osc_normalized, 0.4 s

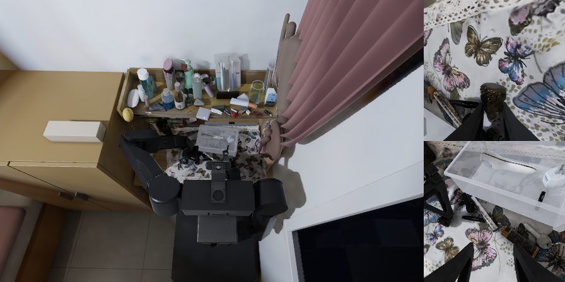R 292 -27 109, 67 33 -66, 32 -94 -14, 43. L 334 122 23, -33 -46 -83, 4 87 -50, 20. Camera -193 27 1303, 46 0 -89, 2 -100 1

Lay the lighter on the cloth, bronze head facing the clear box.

[0.000, 0.000, 0.000, 0.000, 0.000, 0.000, 0.12, -0.002, 0.003, -0.001, 0.009, -0.007, -0.010, 0.28]
